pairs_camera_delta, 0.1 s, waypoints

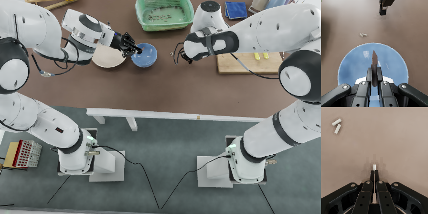R 150 -233 1050, -8 35 93, 96 -23 17, 4. L -105 -271 1006, 76 21 61, 4 93 -37, 11. Camera 923, 0 -37 -93

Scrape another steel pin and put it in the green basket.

R: position x=-44 y=-7 z=-25 rotation rx=+0.8 ry=-12.2 rz=-12.5 grip=-3 | L: position x=+0 y=-1 z=+0 rotation rx=-0.2 ry=-0.3 rz=-0.1 grip=-11
